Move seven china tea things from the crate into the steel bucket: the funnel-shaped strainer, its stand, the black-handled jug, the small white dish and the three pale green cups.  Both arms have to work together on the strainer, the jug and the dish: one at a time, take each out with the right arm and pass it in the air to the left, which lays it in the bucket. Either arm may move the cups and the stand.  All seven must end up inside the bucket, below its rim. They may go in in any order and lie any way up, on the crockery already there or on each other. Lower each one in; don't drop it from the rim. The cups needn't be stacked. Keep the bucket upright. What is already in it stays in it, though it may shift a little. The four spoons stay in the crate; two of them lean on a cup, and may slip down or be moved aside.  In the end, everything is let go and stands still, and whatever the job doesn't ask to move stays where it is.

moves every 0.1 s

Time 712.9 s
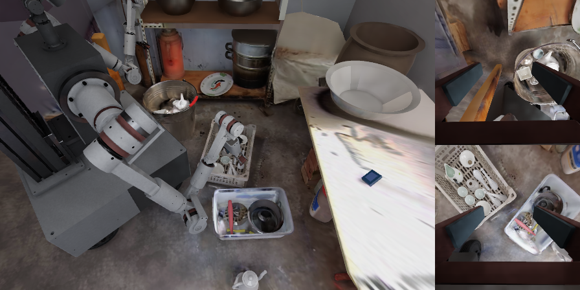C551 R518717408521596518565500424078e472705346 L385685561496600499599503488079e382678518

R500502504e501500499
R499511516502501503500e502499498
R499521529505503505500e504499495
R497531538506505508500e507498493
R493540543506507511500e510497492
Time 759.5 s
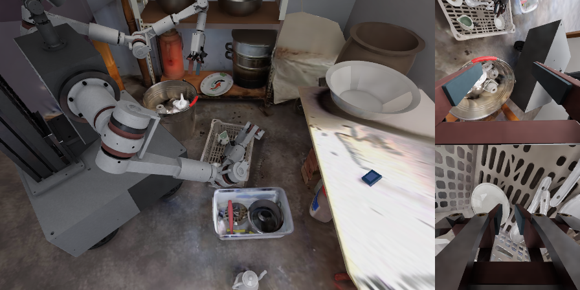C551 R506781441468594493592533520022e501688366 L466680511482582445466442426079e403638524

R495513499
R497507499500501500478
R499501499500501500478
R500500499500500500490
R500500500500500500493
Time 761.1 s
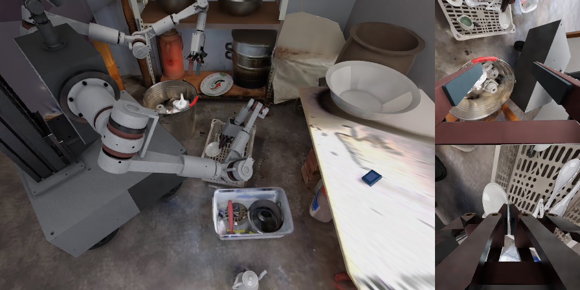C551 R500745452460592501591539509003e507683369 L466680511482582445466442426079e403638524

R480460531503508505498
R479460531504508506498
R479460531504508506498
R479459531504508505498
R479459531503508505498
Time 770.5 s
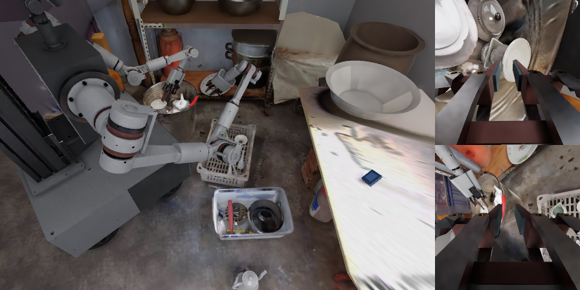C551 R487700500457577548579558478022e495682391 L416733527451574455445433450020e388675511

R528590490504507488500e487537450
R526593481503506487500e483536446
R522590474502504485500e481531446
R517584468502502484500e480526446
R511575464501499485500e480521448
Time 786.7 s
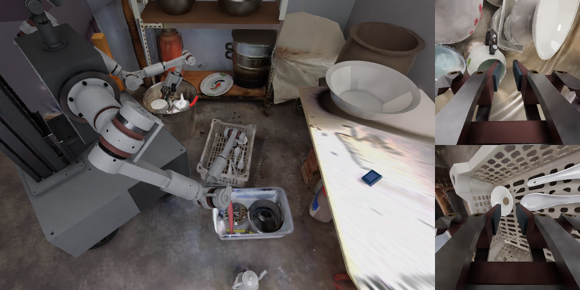C551 R528769480523581553469558425027e486700352 L410745540450582472431443456021e384680507

hold
hold
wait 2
L507496500500500498500e502498501
L524484500500501494500e507491505
L543469500500503490500e514482510
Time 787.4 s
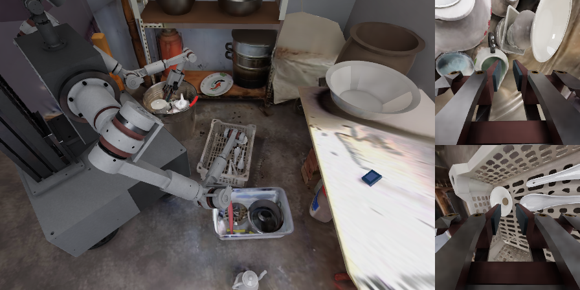C551 R528770480523581553469558425027e486700351 L417740539454585473427447457021e386677509

L559453499500504487500e519473515
L567440496500505485500e522466517
L568430491500508483500e523461516
L564424485499509484500e522458515
L555423480499509486500e521456514
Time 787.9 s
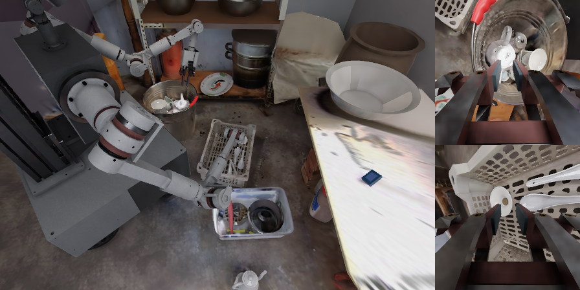C551 R528770480523581553469558425027e486700351 L449710535475593475411467467021e396660517

L543428480501509488500e517459511
L532438479501509491500e513464509
L521453482500507494500e510472506
L511473489500504496500e505484503
L504490497e502494501
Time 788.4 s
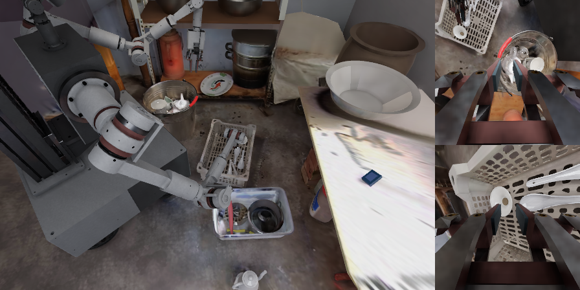C551 R528770480523581553469558425027e486700352 L465680525486597478404482480021e403644521

hold
hold
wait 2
R500505502500499500494
R501511503500499501494
R502513503
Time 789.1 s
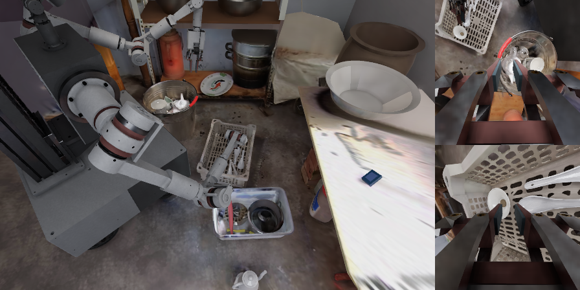C551 R529773480523582553469558425022e486700352 L465680525486597478404482480021e403644521

R502512504
R502512505
R501511505
R502510505
R502510505
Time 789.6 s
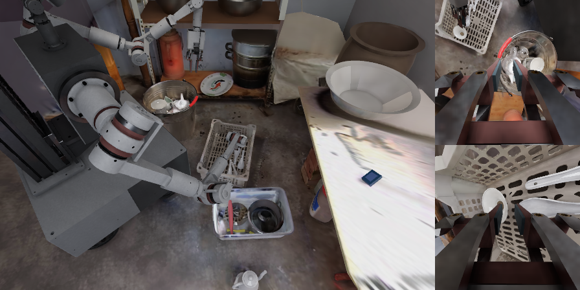C551 R530779482523582553469558425021e486700356 L465680525486597478404482480021e403644521

R502510506
R502509506
R501505504499500500479
R500501501499500500479
R500499501500500500490
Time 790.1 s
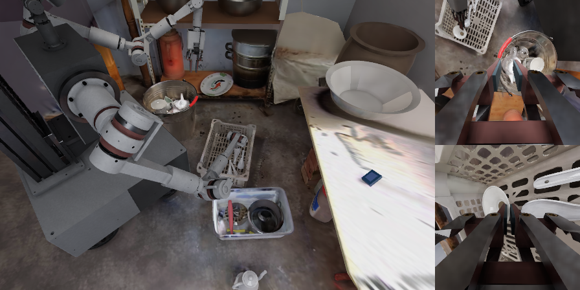C551 R531781485523581553469558425004e486700359 L465680525486597478404482480021e403644521

hold
hold
hold
R498488498
R497475497
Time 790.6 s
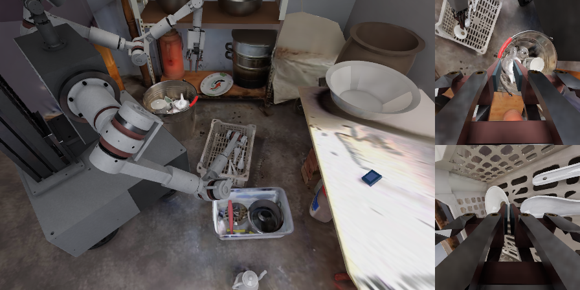C551 R530779484522582553468557424003e486700359 L465680525486597478404482480021e403644521

R495461498
R495451497
R489451501500497497498
R483452505500495496498
R476457510500493495498
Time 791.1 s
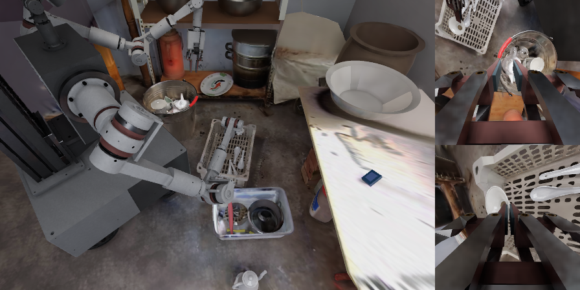C551 R523755484523582553475557422003e489698356 L465680525486597478404482480021e403644521

R470460515500491492498
R467463517500490491498
R465465517499489492498
R464464518499489492498
R465464518500490492498
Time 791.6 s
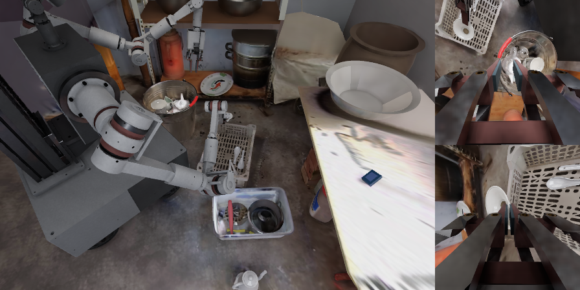C551 R506735492525579556498558419003e491696364 L465680525486597478404482480021e403644521

R465465518500489492498
R465465518500489492498
R465464517499490491498
R465464517499489491498
R465464518500489492498
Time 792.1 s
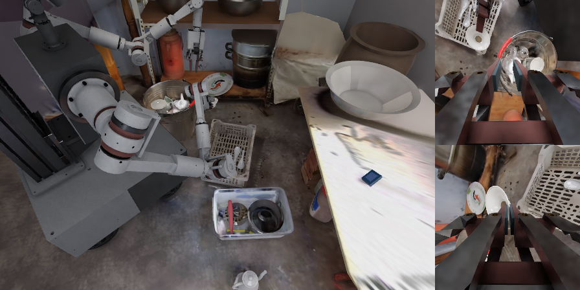C551 R487717501526576560524555420003e491692378 L465680525486597478404482480021e403644521

R465465518500490492498
R464464518499489492498
R464464517499489492498
R465464517500489492498
R465465517499489492498
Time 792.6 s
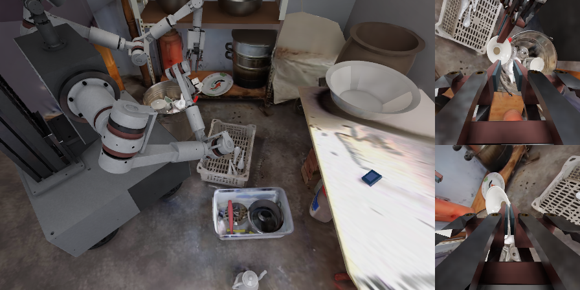C551 R470700509525574563545549425003e490685395 L465680525486597478404482480021e403644521

R471470515500492493498e484489530
R476476512500494495498e481495523
R486489506500496498498
R496496503
hold
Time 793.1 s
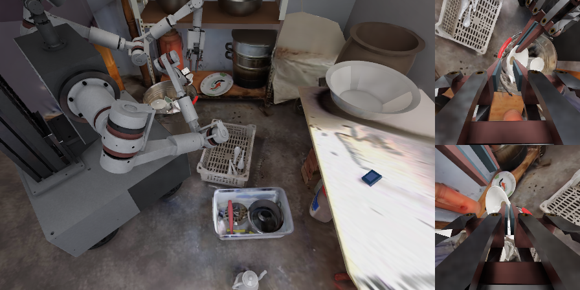C551 R459689515524571566557545431003e485681405 L465680525486597478404482480021e403644521

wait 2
R503492500
R506484501
R505481503
R503482504e490498510
R501490502e488503505
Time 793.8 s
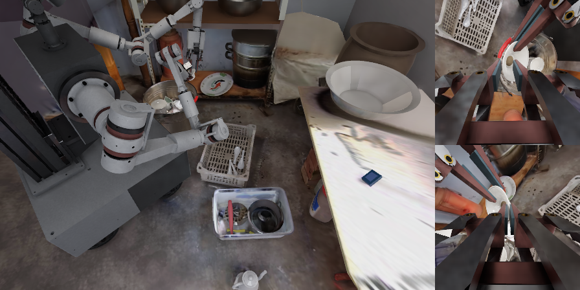C551 R462682515525571566557544431003e484679408 L465680525486597478404482480021e403644521

R499497501
hold
hold
hold
L500500500500500500479
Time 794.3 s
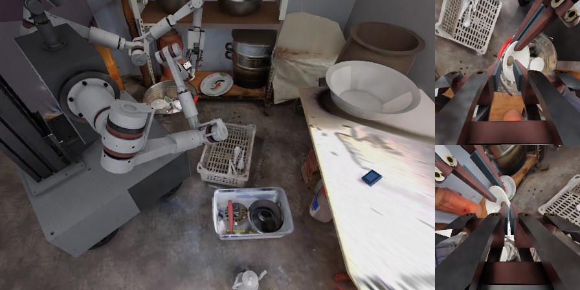C551 R462682515524572565557544430003e483679408 L465680525486597478404482480016e403644521

L500500500500500500479
L500500500500500500489
hold
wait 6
R500500500500500500521
R500500500500500500521
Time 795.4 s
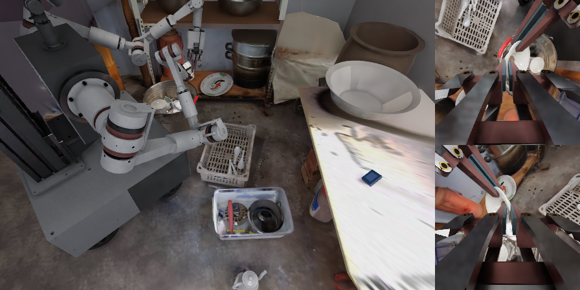C551 R461682515524572565556544430013e483679409 L465680525486597478404482480003e403644521

R500500500500500500515
hold
hold
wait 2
R497493493
R495486487
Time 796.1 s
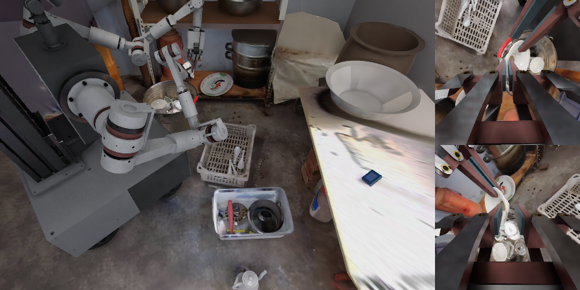C551 R461681513525572565556544430022e483679409 L465680525486597478404482480003e403644521

R495483486
R495482486e491500506
R497490493e490503504
R497498499
hold
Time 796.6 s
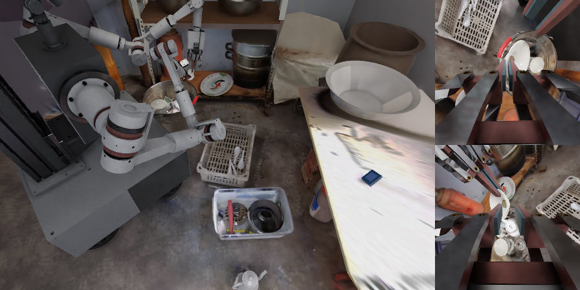C551 R459675509524572565556545430022e481679410 L465680525486597478404482480003e402646520

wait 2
L492512503500498503497e498507499
L469544508499493512497e491528494
L438578510497488522497e481550488
L414594504496486528497e472563482
L404590494496487530497e467562478
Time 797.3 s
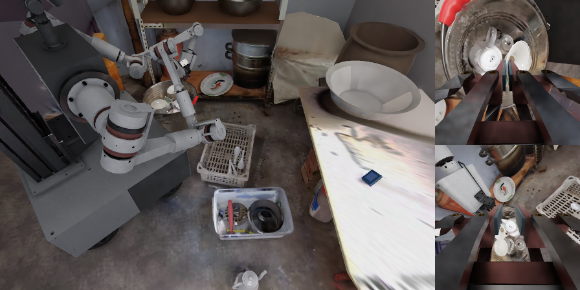C551 R459675509524572565556545430022e481679410 L436713528459586470421450465003e395663515

L410573487496490528497e469552478
L442542489498494518497e479531485
L475517493499498507497e491513493
L496503498
hold
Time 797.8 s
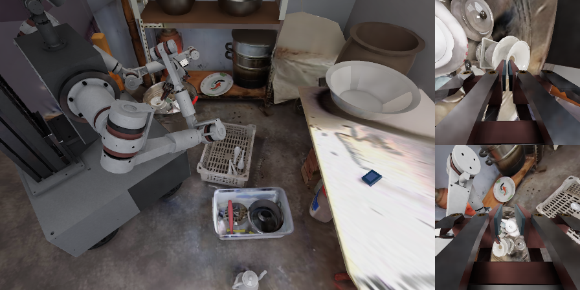C551 R459675509524572565556545430022e481679410 L415729525444575465437433461003e386677509

hold
hold
L500500500499500500514
L500500500499500500513
L500500501500500500510
hold
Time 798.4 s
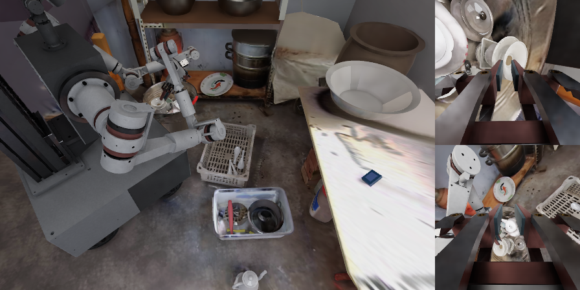C551 R459675509524572565556545430022e481679410 L415729525444574464437433461014e386677510

hold
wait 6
L504496502e504494502
L514487510501499500500e514480509
L524475518e523463517
L529465520e528450520
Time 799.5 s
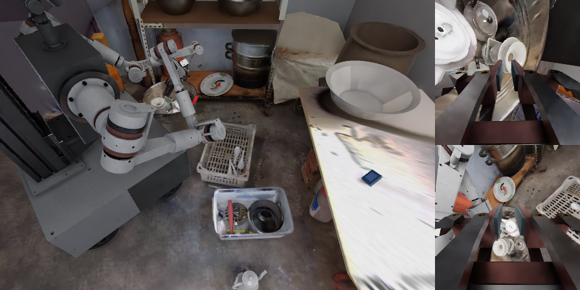C551 R459675509524572565556545430022e481679410 L422722530444574464437433460014e393667514

L527462517e526446518
L522466512499501500500e521451514
L513477507e513467509
L505490502e504487503
L501498500
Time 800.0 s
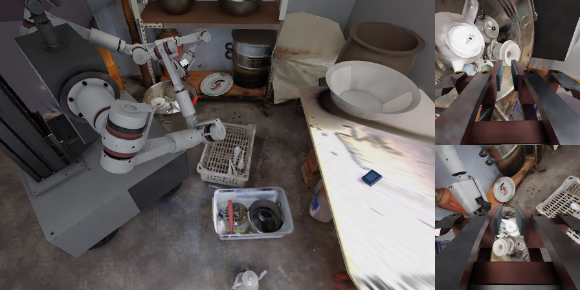C551 R459675509524572565556545430022e481679410 L430709535444574464436433461014e401649519

L500500500
hold
hold
hold
hold
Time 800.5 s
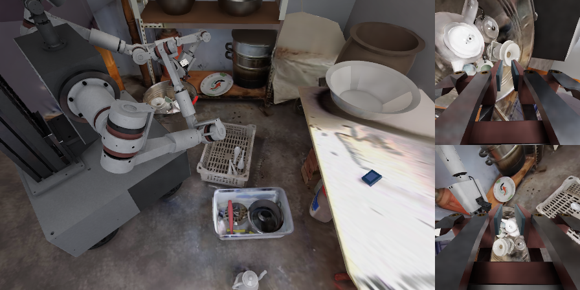C551 R459675509524572565556545430022e481679410 L430710534444574464436433461014e401650519

hold
hold
hold
hold
hold
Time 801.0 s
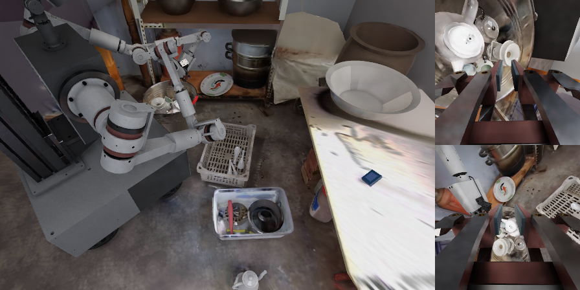C551 R459675509524572565556545430022e481679410 L430710534444574464436433461014e401650519

hold
hold
hold
